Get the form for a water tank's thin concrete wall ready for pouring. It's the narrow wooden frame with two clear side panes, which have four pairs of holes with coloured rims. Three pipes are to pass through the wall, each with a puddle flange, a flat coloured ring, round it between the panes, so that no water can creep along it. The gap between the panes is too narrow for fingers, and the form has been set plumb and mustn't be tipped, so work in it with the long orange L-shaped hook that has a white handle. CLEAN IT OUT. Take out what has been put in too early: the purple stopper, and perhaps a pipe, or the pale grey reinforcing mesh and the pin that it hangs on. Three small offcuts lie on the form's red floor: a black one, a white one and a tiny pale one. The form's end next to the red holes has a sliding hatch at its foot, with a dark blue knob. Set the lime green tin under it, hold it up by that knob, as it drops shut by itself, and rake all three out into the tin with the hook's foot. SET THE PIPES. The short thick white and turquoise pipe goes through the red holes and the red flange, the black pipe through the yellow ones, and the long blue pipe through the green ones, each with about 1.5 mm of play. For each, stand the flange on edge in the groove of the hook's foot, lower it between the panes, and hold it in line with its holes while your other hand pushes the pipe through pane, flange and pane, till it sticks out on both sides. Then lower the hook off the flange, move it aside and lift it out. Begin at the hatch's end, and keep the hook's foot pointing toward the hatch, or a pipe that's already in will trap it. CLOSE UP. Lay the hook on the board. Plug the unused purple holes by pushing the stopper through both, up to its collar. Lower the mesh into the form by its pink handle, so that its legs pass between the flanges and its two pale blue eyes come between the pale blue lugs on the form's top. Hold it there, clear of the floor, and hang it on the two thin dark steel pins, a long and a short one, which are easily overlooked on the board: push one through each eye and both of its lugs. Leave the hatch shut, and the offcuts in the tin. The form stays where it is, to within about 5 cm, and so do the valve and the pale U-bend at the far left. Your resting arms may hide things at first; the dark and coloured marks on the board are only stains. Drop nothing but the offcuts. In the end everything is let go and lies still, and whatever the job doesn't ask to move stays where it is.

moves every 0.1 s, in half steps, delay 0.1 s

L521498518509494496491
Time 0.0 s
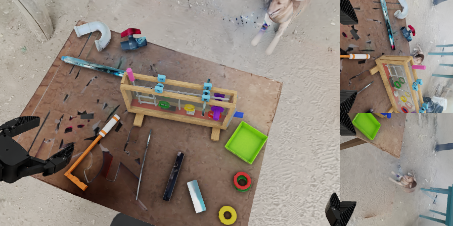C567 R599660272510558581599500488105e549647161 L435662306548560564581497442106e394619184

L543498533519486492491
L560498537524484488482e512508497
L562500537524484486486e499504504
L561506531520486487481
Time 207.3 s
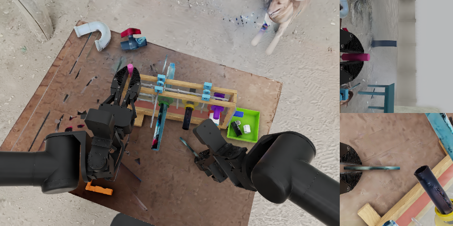C567 R521711303471590533576501565008e592618232 L474657346521501598598499479013e385625272

R500500500500500500495
R500500500500500500495
R500500500500500500495
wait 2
R501470498497504507495
R501438498497510513495
R510434506498516519495
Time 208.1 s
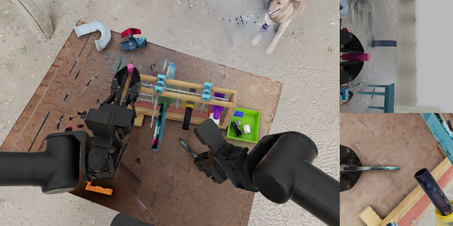C567 R521708301469590531577505564005e593617230 L474657346521501598598499479013e385625272

R510450506496520526495
R512466497493524530495
R511472495493526530495
R511474495491526531495
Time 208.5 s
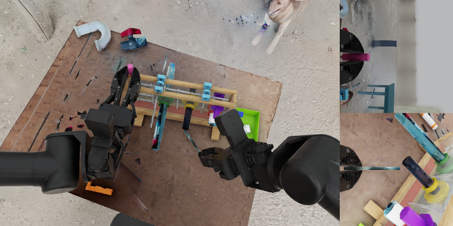C567 R522699302457584533583522552005e599615224 L474657346521501598598499479013e385625272

R509474496491524531495
R512474497493524530495
R512474497493526530495
R509472496491526531495
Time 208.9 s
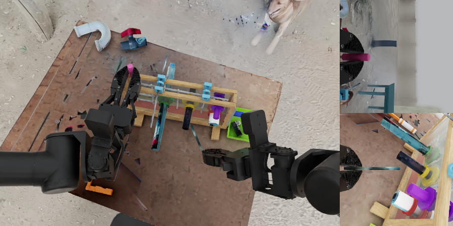C567 R523693301445575537583543535005e602615215 L474657346521501598598499479013e385625272

R507470494491524531495
R505466497493524530495
R503466497493524530495
R497462497493524532495
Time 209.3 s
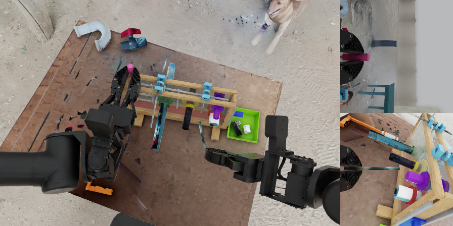C567 R523686301436564543576563518005e605615207 L474657346521501598598499479013e385625272

R495458497491524533495
R487452497491524531495
R482446500493524530495
R476442502493524530495
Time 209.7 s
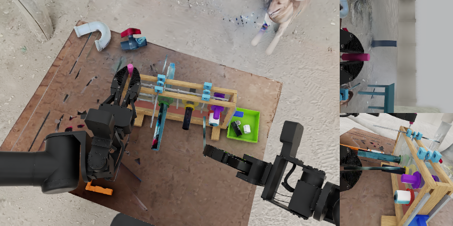C567 R521677301431552551561579502005e606615200 L474657346521501598598499479013e385625272

R476442503492522528495
R486462511496514517495
R500484516499506506495
R504494518
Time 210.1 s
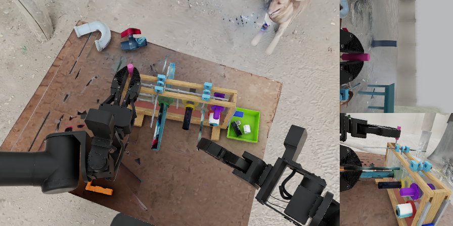C567 R517668302430543557547588492005e606615197 L474657346521501598598499479013e385625272

R504494518
R504494516499502502495
R504494516
R504494516
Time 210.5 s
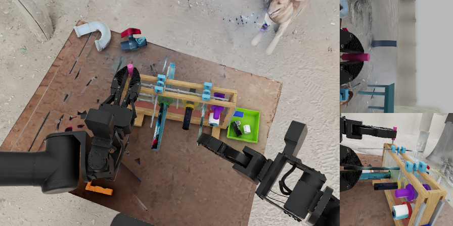C567 R518667305430543558546588490005e605616198 L474657346521501598598499479013e385625272

R504494516
R503494512
R503496505
R503496503e497508495
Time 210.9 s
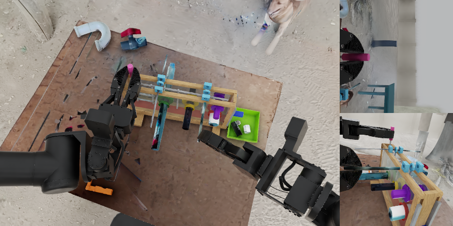C567 R518667307430543558546588490005e605616199 L474657346521501598598499479013e385625272

R502498501e497508495
hold
hold
hold
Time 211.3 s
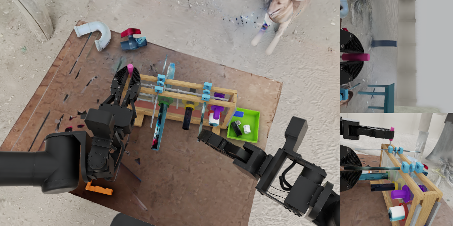C567 R518667307430542558546588490005e605617199 L474657346521501598598499479013e385625272

hold
R503496503500500502495
R502494501
R503496505
R502498510
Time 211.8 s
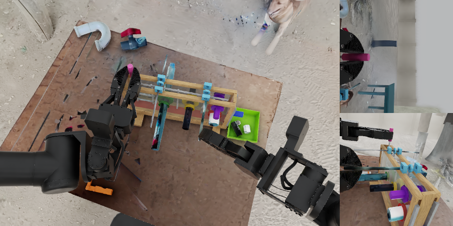C567 R518666307430542558545589490005e605617199 L474657346521501598598499479013e385625272

R503498514
R501496512
R500496508
R501496512
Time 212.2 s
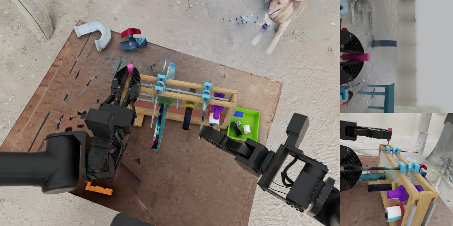C567 R519666309430542558545589490005e604617200 L474657346521501598598499479013e385625272

R500500500
R500500500
hold
hold
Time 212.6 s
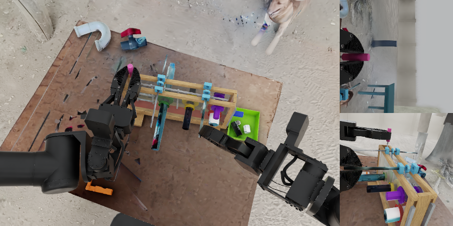C567 R519666309430542558545589491005e604618201 L474657346521501598598499479013e385625272

hold
R499500496
R498500490
R498500490
R499502494500498500495
R500500502
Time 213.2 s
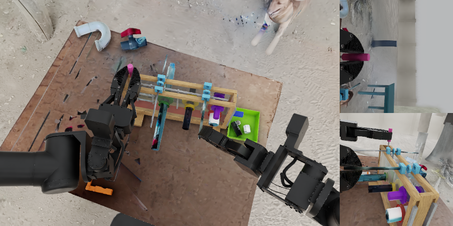C567 R518666308430542558545589490005e604617200 L474657346521501598598499479013e385625272

R502500508
R501498512
R501498512
R503500514
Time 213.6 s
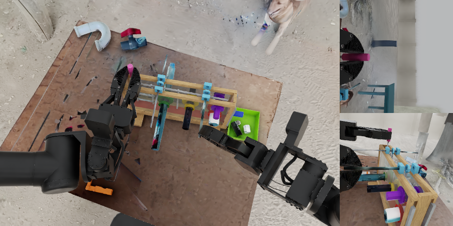C567 R519666309430542558545589491005e604618201 L474657346521501598598499479013e385625272

R503500512
R503500512
R503500512
R501500512
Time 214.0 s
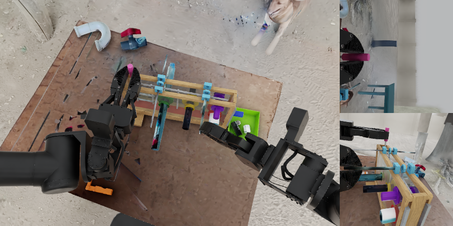C567 R519666312430542558545589491005e603618203 L474657346521501598598499479013e385625272

R501500512
R501500512
R500500510
R500500510
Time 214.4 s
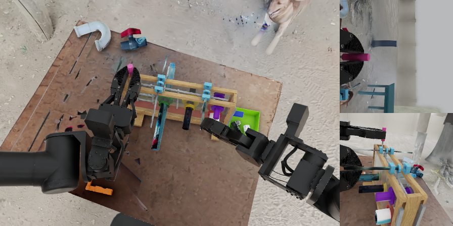C567 R520666314430542558545589491005e603619205 L474657346521501598598499479013e385625272

R500500510
R501500512
R500500510
R500500510
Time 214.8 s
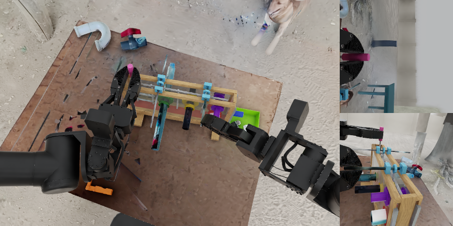C567 R520666317430542558545589491005e602619207 L474657346521501598598499479013e385625272

R500500510
R501500512
R502500510
R502500510
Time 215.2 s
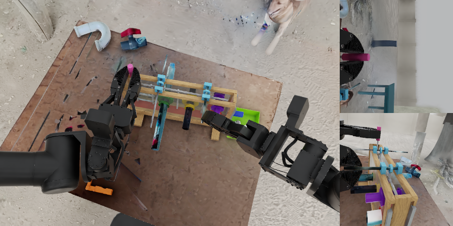C567 R520666319430542558545589491005e602619209 L474657346521501598598499479013e385625272

R501500512
R501500512
R500500510
R500500510
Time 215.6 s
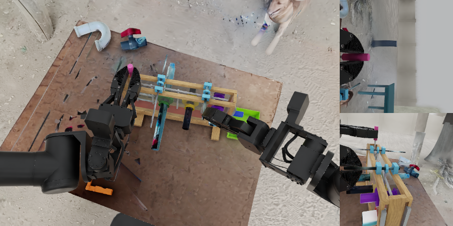C567 R521666321430542558545589491005e601619211 L474657346521501598598499479013e385625272

R501500512
R501500512
R502500510
R502500510
